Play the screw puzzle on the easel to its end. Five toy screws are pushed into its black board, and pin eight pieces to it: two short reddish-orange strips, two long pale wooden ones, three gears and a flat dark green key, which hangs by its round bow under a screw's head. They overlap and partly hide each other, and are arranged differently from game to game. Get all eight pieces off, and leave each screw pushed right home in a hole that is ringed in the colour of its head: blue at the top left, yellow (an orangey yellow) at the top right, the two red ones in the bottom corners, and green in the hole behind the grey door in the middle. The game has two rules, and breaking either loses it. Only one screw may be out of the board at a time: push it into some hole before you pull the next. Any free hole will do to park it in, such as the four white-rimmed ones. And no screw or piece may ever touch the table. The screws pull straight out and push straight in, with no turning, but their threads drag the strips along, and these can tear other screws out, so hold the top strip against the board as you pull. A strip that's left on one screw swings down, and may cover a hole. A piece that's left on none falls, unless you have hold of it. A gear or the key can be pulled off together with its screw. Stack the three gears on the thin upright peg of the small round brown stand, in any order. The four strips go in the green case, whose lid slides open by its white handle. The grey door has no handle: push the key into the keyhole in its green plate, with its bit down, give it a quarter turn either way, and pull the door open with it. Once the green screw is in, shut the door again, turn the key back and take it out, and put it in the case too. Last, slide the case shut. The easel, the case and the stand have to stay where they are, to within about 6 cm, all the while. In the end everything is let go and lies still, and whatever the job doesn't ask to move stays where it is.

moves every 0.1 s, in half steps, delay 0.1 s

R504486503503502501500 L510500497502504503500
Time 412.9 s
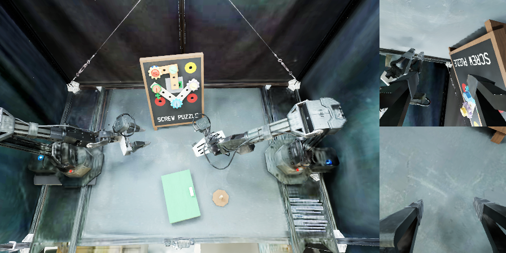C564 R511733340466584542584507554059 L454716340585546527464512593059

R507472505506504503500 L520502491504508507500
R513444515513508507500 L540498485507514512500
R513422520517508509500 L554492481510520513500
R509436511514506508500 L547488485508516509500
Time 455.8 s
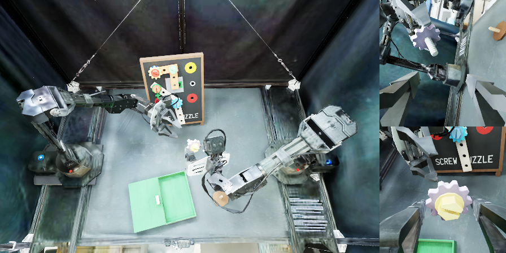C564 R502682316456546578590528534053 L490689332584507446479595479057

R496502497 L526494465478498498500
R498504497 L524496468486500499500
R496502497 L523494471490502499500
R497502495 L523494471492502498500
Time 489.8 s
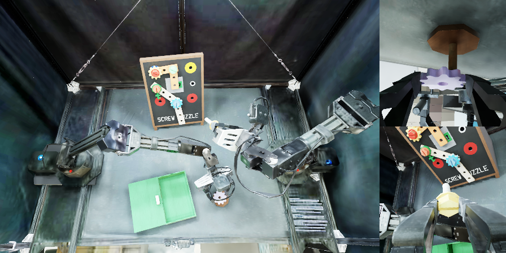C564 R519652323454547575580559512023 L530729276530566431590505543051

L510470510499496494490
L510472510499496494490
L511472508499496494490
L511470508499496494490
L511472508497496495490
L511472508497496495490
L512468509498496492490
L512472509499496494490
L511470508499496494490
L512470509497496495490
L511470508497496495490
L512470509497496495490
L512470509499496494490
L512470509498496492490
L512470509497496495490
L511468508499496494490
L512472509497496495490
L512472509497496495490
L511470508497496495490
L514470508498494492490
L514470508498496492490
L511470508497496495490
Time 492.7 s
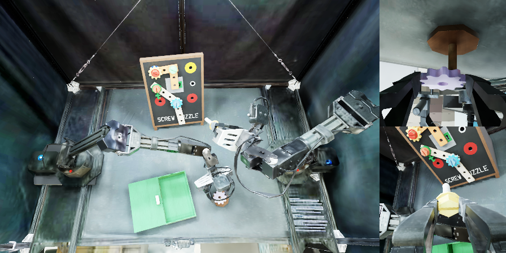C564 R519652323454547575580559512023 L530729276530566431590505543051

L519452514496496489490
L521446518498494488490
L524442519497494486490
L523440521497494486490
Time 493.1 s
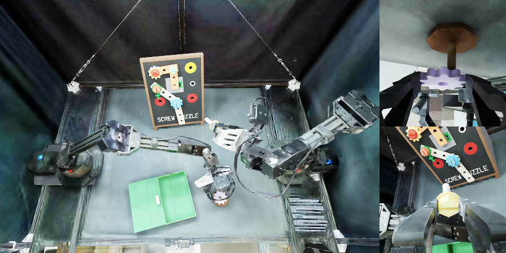C564 R519652323454547575580559512023 L530728276530566431590504544051

L525446520498494488490
L523456517497494490490
L520466516498496492490
L516478516499496494490
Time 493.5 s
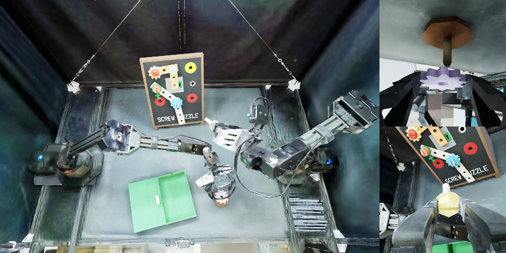C564 R519652323454547575580559512023 L531726276532565431590502544051

L514486517497494495490
L512494518498494497490
L510496517498494497490
L509500516
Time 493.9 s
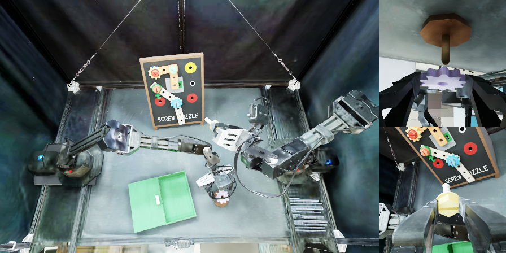C564 R519652323454547575580559512023 L532726276533564431590502544051

L509504516
L509502516
L506504515
L507506517
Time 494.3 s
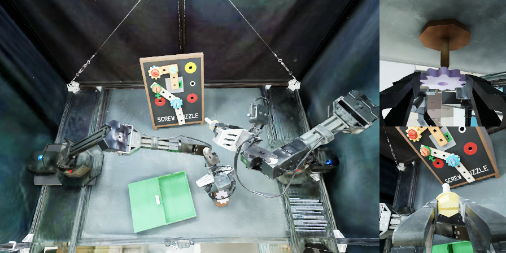C564 R519652323454547575580559512023 L532728276533564431590501544051

L508504514
L508502509503496501490
L508502507505496502490
L510502506515496506490
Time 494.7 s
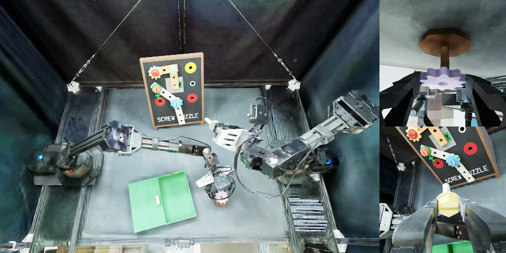C564 R519652323454547575580559512023 L532731277533565432590502544051

L511500503523498508490
L510498501527500508490
L511498503529500507490
L510496501521498504490
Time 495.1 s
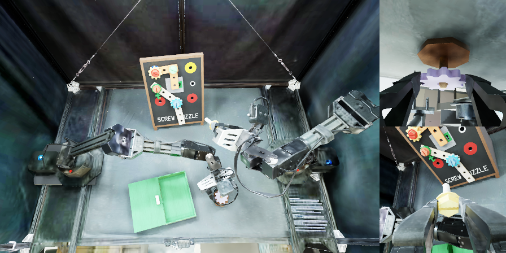C564 R519652323454547575580559512023 L532734277526578443590502545051

L511496499512498500490
L510494501505498497490
L511494499
L510496497
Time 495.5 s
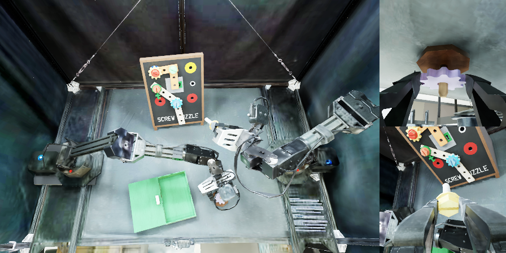C564 R519652323454547575580559512023 L532737277524582448590502544051

L508498498498498497490
L506498499
L506504499
L506502499
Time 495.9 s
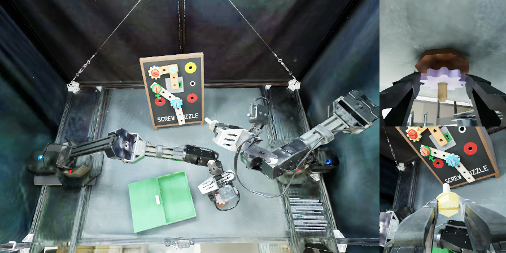C564 R519652323454547575580559512023 L532738277524582448589502545051

L506504499
L504506500
L500500500500500500490
L500500500
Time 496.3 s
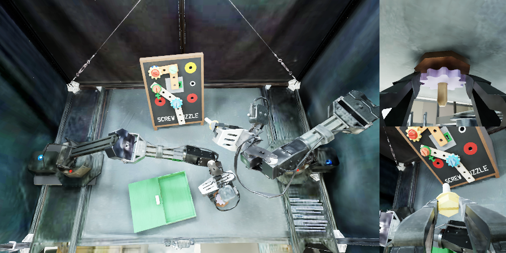C564 R519652323454547575580559512023 L532739277525581448589501545051

hold
hold
L503498501
R494500515501504497490 L503498501499498498514
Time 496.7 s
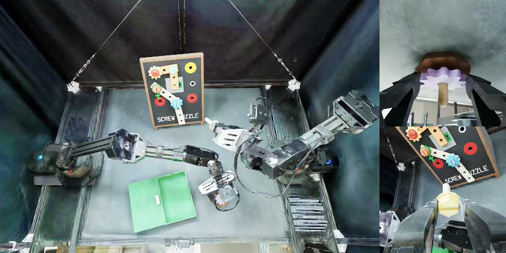C564 R519652323454547575580559512023 L532739277525582448590502544051

R491502528502508495490 L502500499499500498508
R482506554502512487490 L502500499499500498507
R477508573502516483490
R479506557501512486490
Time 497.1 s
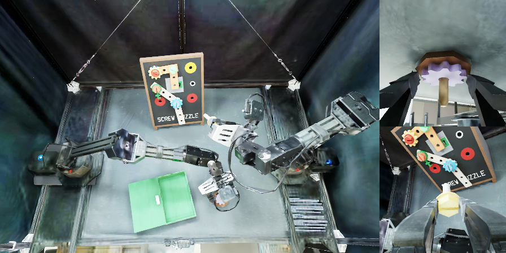C564 R517653328460548578583555509023 L532739277525582448590501544058

R480508559503512485490 L501494502
R476508564504512482490 L503488501
R472510577503516480490 L505482504
R482506558502514487490 L504484503
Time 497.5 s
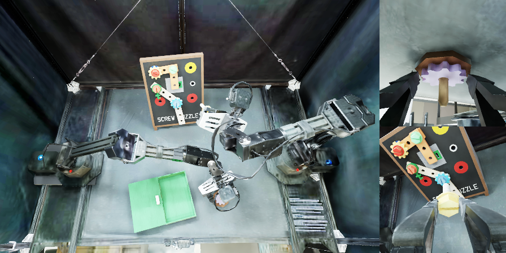C564 R513655339472550582589545503023 L532739277524582448590501544058

R483506555502512487490 L506474506
R478506558503512485490 L508468509
R475506578504516482490 L508462509
R485504559502514487490 L508460507499496494500
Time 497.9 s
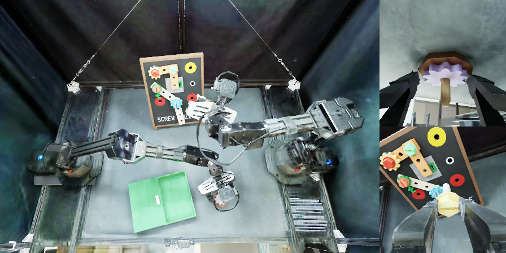C564 R509656350483551584593536497023 L531739277523582448590503543058

R484502557502514487490 L510452506499496494500
R480502562503514485490 L512438509499496494500
R477504577505516481490 L510428510498498492500
R488498560505514488490 L514428508497498490500
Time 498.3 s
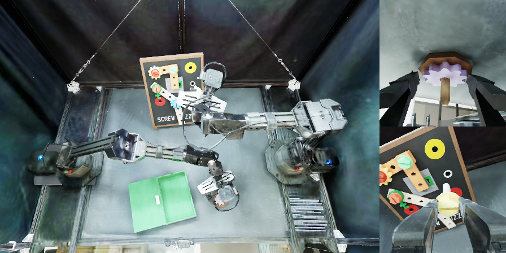C564 R505659362497550586596525489023 L530738277521583448590504543058

R488500560503512489490 L514422508499496489500
R483500564503512489490 L513420511500496491500
R484504573504514486490 L514414513499496489500
R488506578505516488490 L509412520502498492500
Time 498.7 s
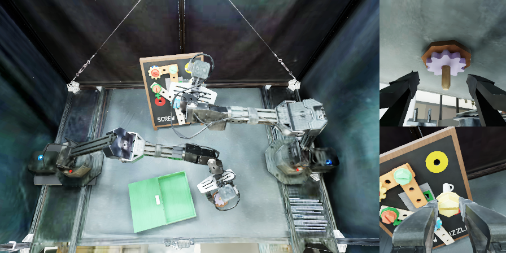C564 R502661373508549587597517482023 L530733277521583449590504543058

R486506574506514490490 L504410532508498493500
R492504555503508494490 L498414549519498496500
R498500538 L493416566528498496500
R501492518 L485426572534500499500
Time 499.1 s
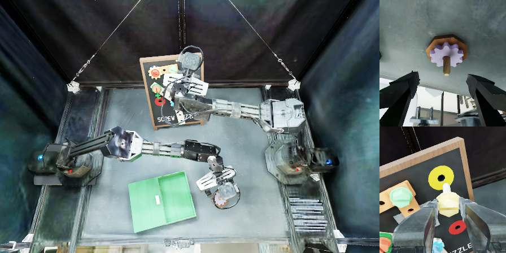C564 R500664383516547587597511477023 L528727281518588455591503542058

R502488508 L480430575539500501500
R502486503 L478432579542500502500
R502486503 L477434582543500503500
R502486503 L478434579543502503500
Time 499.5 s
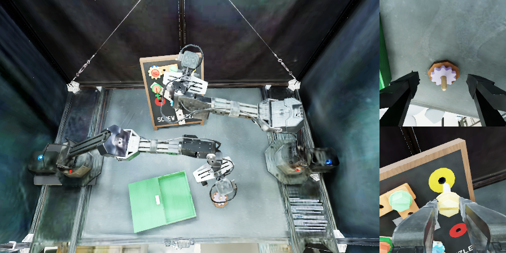C564 R500664384516547587597511476023 L523722294511597477591499541058

R504486503 L476436575545504502500
R504486503 L472442573543504503500
R503486501 L471442576543504503500
R504488503 L471444578544504505495
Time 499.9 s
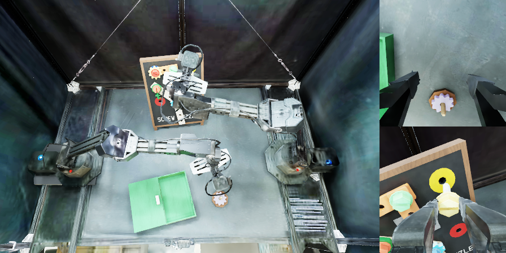C564 R500664384516547587597511476023 L517718309504600507593494537058

R504488503 L469446579545504507495
R504488503 L469446579545502507500
R504488503 L467446580545502507500
R504488503 L467446580545504507500
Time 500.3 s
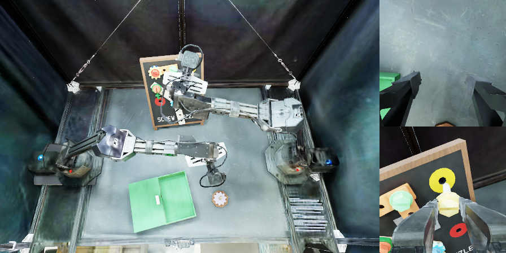C564 R500664384516547587597511476023 L512714321497595530594492533054

R504486503 L467446580545504507500
R504488503 L469448579545504507500
R504486503 L469448579546504504500
R504488503 L468448582544502505500
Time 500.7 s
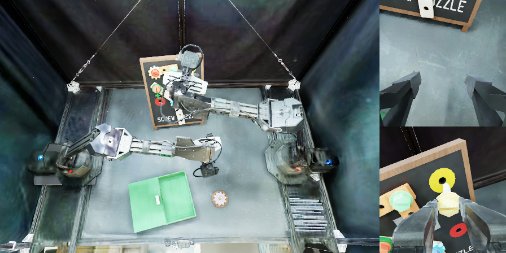C564 R500664384516547587597511476023 L506710334491584554596492528054

R504486503 L468448582544502505500
R504488503 L479456560531500501500
R504486503 L477456561533500502500
R504488503 L473454570536500503500
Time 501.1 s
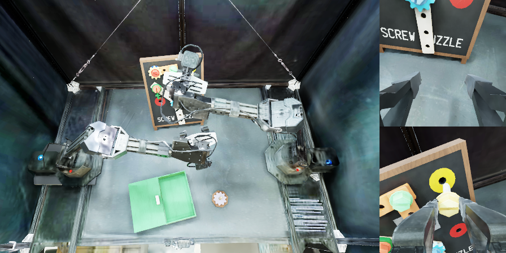C564 R500664384516547587597511476023 L502707344489569572597492523054

R503486501 L477456561530500500500
R504488503 L478460556525498500500
R504488503 L479462553523498501500
R504486503 L482462549522500499500
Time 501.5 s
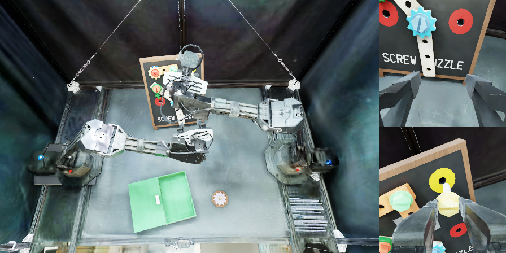C564 R500664384516547587597511476023 L499704352488556582598493520054

R504488503 L485464543519498496500
R504488503 L487466537516498496500
R504488503 L486468533514498497500
R504486503 L486470533512498498500
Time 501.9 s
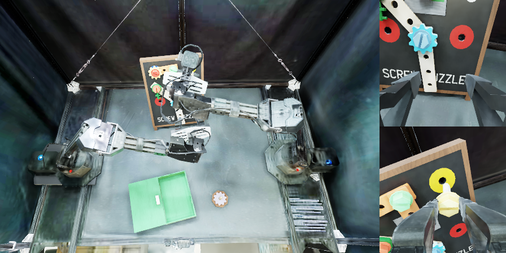C564 R500664384516547587597511476023 L497703357487548587598493518054

R504488503 L486470533512498498500
R504488503 L488470527511498496500
R504486503 L490472524509498495500
R504488503 L493474520506496494500
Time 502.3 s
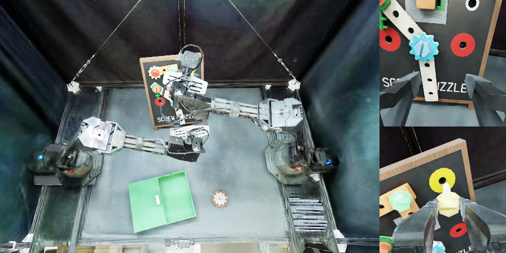C564 R500664384516547587597511476023 L495702359487543590598494517054

R504486503 L494476517503496494500
R504486500 L495478512503498494500
R504488500 L499478510503498494500
R504488500 L498480508502498495500
R504488500 L499476510503498494500
R504488500 L499478510503498494500
R504488500 L498478508503498494500
R504490500 L498478508503498494500
R504490500 L498480508502498495500
R503490498 L498478508502498495500
R503492498 L499478510502498495500
R503494496 L499478510502498495500
R503492498 L499478510502498495500
R504490500 L499478510502498495500
R503494498 L499478510503498494500
R503492498 L499478510503498494500
R502494499 L499478510503500494500
R503492498 L499478510502498495500
R503494498 L498478508
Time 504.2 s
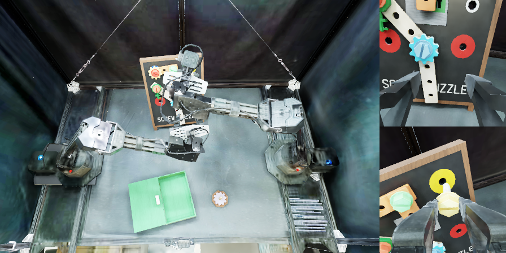C564 R500664384516546587597511477023 L495702360487542590598494517054

R504492500 L498478508502498495500
R503490498 L498478508502498495500
R503494498 L499478510503498494500
R503494498 L499478510503498494500
R503494498 L497476511503498494500
R502492499 L499476510502498495500
R503492498 L499478510502498495500
R503494501 L499478510502498495500
